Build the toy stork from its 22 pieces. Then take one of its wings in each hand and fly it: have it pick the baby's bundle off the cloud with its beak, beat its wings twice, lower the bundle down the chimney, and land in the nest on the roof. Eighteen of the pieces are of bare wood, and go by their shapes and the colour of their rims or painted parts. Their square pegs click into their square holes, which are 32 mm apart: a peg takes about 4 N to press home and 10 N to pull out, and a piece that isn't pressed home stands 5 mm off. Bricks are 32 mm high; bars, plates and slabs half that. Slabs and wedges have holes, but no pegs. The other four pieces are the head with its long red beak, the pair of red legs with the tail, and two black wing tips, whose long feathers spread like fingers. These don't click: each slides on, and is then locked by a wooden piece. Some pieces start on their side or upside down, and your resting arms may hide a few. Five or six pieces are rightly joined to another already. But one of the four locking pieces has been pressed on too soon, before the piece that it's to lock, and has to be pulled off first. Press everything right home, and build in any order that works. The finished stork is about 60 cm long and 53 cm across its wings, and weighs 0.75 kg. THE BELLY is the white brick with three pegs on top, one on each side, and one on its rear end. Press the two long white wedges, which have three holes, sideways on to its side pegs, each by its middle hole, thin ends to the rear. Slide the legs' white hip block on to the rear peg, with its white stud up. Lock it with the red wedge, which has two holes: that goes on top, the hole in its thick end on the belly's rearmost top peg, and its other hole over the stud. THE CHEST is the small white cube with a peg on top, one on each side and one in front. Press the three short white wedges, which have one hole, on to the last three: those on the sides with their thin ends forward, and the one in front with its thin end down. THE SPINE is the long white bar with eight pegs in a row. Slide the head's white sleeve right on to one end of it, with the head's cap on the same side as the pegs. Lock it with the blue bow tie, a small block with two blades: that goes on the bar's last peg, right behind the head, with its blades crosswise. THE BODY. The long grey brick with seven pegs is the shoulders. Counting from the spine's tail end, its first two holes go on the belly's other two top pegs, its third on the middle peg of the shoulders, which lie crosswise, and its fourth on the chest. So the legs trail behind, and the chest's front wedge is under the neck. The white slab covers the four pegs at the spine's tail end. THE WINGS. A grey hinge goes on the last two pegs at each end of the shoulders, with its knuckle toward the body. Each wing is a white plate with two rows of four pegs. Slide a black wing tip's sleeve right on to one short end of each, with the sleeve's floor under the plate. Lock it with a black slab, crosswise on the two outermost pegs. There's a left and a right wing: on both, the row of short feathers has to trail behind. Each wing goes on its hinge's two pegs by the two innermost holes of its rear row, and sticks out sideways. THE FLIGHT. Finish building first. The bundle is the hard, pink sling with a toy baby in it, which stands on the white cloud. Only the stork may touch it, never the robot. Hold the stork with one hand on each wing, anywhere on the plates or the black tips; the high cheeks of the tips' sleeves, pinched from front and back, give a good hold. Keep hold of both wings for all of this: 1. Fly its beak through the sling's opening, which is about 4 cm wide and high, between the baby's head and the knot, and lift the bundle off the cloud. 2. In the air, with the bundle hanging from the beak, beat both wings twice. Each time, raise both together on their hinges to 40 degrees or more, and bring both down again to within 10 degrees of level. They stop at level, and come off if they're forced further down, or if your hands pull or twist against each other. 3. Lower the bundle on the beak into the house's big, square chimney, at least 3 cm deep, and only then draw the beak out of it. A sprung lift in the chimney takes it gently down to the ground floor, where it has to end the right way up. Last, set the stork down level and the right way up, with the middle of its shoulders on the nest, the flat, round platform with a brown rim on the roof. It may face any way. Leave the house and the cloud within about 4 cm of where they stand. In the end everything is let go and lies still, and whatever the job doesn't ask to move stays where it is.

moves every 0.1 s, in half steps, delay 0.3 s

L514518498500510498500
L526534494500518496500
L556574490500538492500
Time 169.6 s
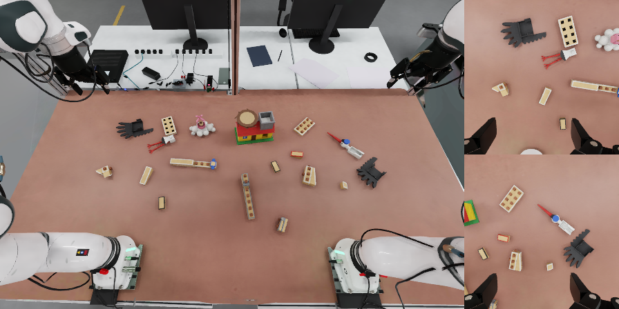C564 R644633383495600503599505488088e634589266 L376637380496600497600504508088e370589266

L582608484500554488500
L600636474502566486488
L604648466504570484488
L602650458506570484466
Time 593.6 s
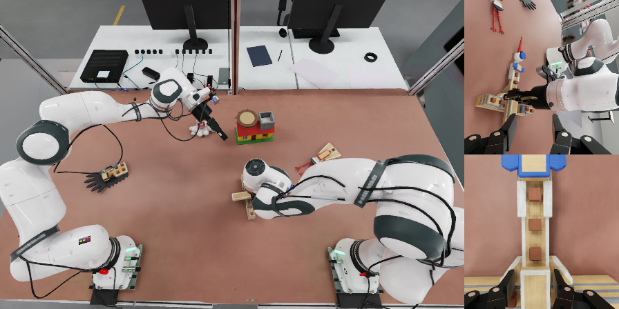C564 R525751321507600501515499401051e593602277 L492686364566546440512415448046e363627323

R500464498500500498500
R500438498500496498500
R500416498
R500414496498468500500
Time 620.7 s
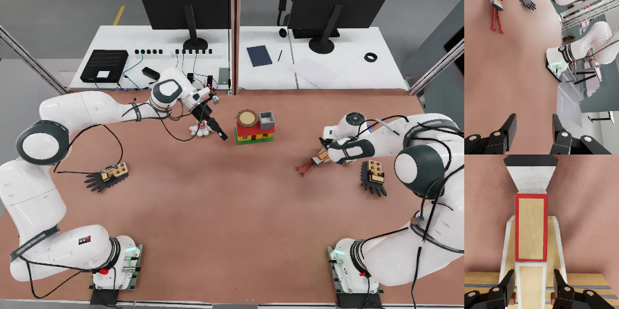C564 R639750385520597511448501586051e624602297 L492686364566546440511415448046e363627323

R552440524482502538500
R564468540482502538500
R542492534488504526500
R512508526494502514500
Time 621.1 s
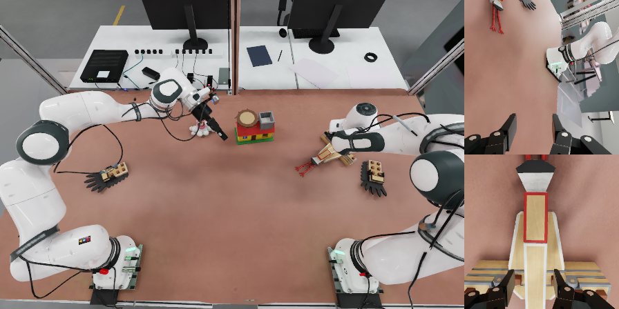C564 R640740385515599507449502586051e627598291 L492686364566546440511415448046e363627323

R486516520496502508500
R472516514498502506500
R474510512498502506500
R482506510
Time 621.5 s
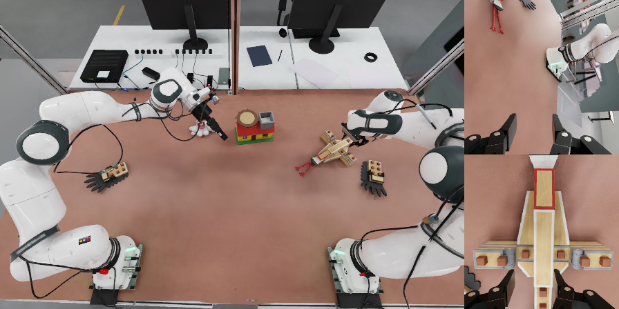C564 R651734388501600500449501586051e633598292 L492686364566546440511415448046e363627323

R490502508
R494502506
R498502504
hold
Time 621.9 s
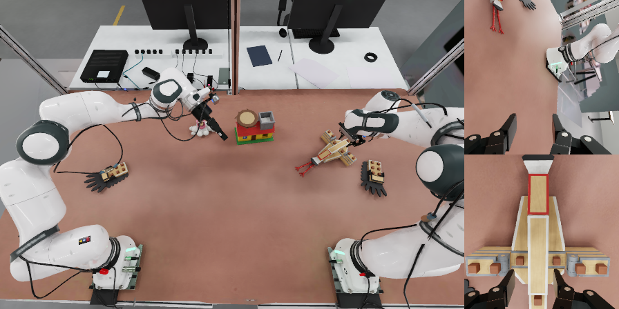C564 R648736389499600499449501586051e633599294 L492686364566546440511415448046e363627323

hold
hold
hold
R504498498
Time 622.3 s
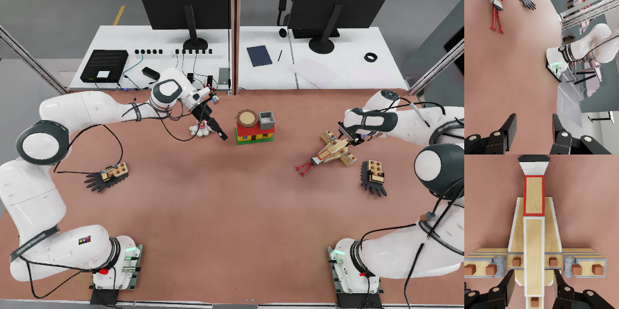C564 R648736390498600499449500586051e632600295 L492686364566546440511415448046e363627323

hold
hold
hold
hold
hold
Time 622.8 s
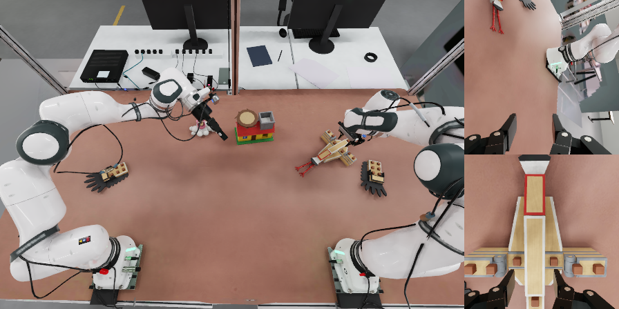C564 R648737390499600499449500586051e632600295 L492686364566546440511415448046e363627323

R500520498
R502540500502500498500
R502560500
R502572502
R502568502
R500558502
R498536504
